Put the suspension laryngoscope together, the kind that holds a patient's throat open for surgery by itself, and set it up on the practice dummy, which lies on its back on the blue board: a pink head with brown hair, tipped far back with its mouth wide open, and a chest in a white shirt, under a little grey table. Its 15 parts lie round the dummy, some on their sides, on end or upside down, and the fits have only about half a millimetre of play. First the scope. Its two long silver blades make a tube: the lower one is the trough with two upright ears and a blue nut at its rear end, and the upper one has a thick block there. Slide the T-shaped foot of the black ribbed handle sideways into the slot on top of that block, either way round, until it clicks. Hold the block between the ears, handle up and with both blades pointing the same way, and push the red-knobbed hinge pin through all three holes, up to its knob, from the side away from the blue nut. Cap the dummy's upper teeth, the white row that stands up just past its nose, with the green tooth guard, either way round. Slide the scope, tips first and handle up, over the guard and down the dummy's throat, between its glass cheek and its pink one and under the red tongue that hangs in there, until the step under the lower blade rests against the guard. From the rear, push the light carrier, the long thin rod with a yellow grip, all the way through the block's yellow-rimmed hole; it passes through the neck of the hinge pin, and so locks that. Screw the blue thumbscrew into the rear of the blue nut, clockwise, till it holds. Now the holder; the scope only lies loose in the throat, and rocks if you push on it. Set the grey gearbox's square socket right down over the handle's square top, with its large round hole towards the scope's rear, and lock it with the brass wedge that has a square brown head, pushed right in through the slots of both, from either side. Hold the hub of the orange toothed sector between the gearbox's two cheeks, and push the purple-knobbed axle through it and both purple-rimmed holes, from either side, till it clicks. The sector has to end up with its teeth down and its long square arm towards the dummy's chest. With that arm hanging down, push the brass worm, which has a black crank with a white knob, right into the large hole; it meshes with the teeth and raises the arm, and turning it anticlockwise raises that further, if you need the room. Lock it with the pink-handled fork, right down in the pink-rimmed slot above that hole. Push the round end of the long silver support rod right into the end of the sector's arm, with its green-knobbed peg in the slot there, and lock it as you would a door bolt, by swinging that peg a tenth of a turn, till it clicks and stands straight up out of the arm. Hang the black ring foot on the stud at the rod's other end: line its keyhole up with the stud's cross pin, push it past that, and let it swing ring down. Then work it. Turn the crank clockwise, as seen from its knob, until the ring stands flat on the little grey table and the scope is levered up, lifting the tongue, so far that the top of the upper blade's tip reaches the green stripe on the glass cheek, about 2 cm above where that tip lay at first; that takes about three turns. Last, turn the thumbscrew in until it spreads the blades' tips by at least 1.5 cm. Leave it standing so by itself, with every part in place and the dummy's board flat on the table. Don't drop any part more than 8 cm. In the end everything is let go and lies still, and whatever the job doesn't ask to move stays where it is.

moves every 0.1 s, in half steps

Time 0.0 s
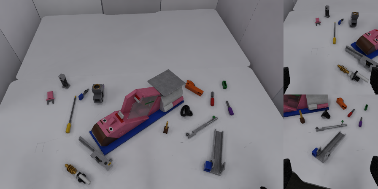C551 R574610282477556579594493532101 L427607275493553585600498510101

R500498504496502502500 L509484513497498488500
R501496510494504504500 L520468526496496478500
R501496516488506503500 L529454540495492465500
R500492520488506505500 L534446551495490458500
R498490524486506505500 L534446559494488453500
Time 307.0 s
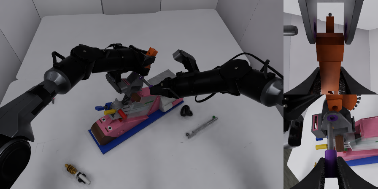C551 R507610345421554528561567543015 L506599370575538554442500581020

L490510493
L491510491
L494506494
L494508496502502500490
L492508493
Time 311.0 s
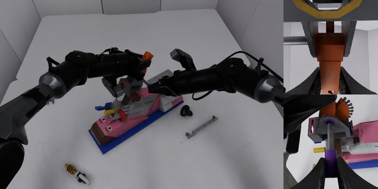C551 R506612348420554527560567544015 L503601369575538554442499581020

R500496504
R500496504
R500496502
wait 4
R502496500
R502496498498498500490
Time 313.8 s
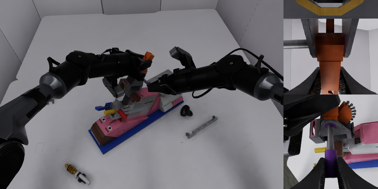C551 R505611349420554526560567544015 L504601368575538554442499582020

hold
hold
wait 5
L498498500500500498490
L496498500500500496490
L496498500
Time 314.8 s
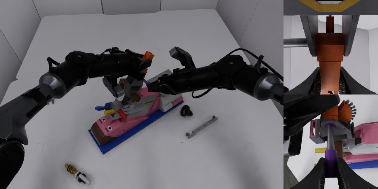C551 R505611349420554526559567544015 L503601368576537554442500581020

hold
hold
L498502498
hold
hold
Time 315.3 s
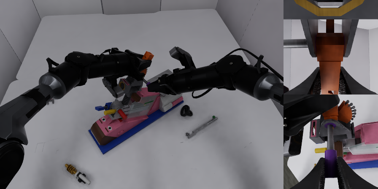C551 R505611349420554526559567544015 L503601368576537554442500582020

hold
hold
hold
L498500500
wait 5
R495500510 L502500498
R489500517502502500490 L502500496
R484500525 L504500496498502500490
R484500527 L506500494
R486500523 L508498495
R491498515500506498490 L506500494
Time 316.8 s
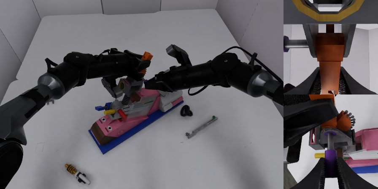C551 R503611352420553526559567544015 L503601368576537554442500581020

R495498510498510498490 L504500494
R497498508498502496490 L504498494
R501498508498496496490 L504496494
R504500506504494500490 L506496494
R504502504508494505490 L508496497
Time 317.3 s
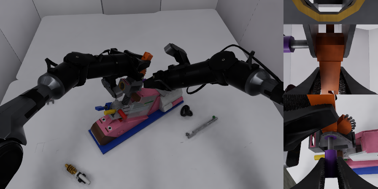C551 R502611353420554527560567544015 L503601368576537554442501581020

R502502504508502505490 L508498497
R500502502504508502490 L508500497
R500500502500506498490 L508498497
R504498504498502496490 L506498496
R504498502 L504498498
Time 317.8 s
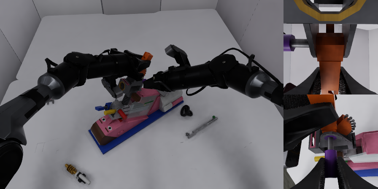C551 R502611353420552528559567544015 L503601368576537554442501581020

R502500500 L502498500
L502498502502500500490
R502500500498498498490 L500498502
hold
hold
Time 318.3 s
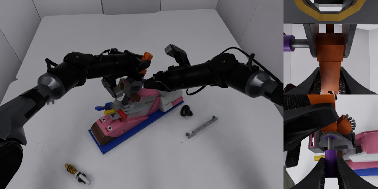C551 R502611353420553528560567544015 L503601368576537553442501582020

hold
hold
hold
hold
hold
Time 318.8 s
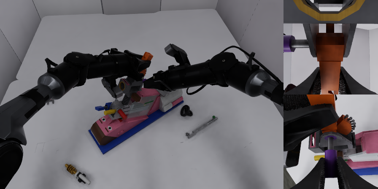C551 R502611353420553527560567544015 L503601368576537553442501582020

hold
R496500504
R491500509
R491500509502500502490
R494500506
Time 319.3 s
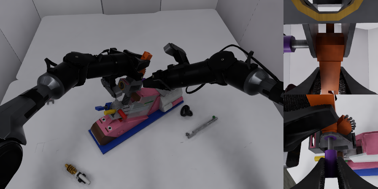C551 R502611353420553527560567544015 L502601368576537554442500581020

R496502504 L504500498
R496500504 L504498498
R496500502
R496500502
R496500502
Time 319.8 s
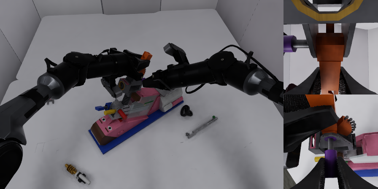C551 R501611354419553527559567544015 L502601368576537554442500581020

hold
hold
hold
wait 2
R497498510498502498490 L504500494
R492496519 L509500489498504500490
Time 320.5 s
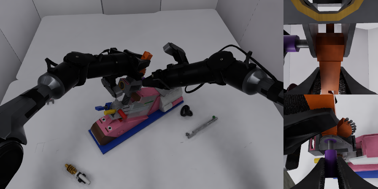C551 R501611355420553527559567544015 L502601369576537554441500581020

R490496527 L513500485496506498490
R492496529500504498490 L519498481496508498490
R495496518500506498490 L515500483498508498490
R499496510498508496490 L515500483498508498490
R503496510498504498490 L517500481498508498490
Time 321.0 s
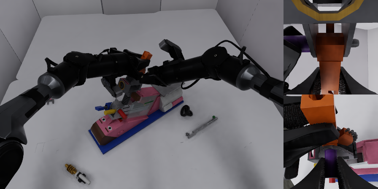C551 R499611357421555527561567543015 L502601369575537554441501581020

R505496512498498498490 L517500481498508498490
R505498512504496502490 L517500481498508500490
R505500508508498505490 L520500479498508500490
R506502506508504505490 L520500479498508500490
R504500506506510502490 L520500479498508500490
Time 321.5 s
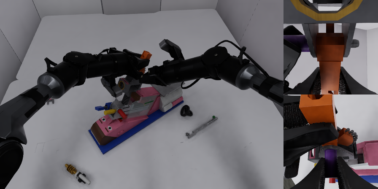C551 R499611357419553526559568544015 L502601369575536555441501581020

R503498508504508498490 L517500481498508500490
R505498510500506496490 L515500483498508498490
R503498508500504498490 L511500487498504498490
R504498504500502498490 L507500492
R502500502 L505500492498502500490
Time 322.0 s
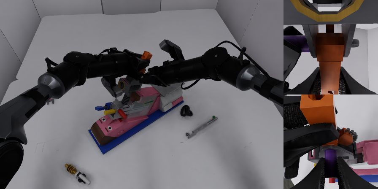C551 R499611357420554527560567543015 L502601369575537555441500581020

R502500500498500498490 L502500496
R502500498498498498490 L498500500500500500490
hold
hold
hold
hold
